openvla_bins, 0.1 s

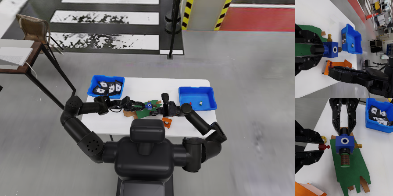R 34 129 1262, -52 23 83, 86 13 50, 18. L -33 71 1294, 89 10 45, 10 91 -39, 25. Camera 1323, -1 -50 -86

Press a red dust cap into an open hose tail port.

127 127 129 129 126 127 0 128 129 128 128 128 128 0
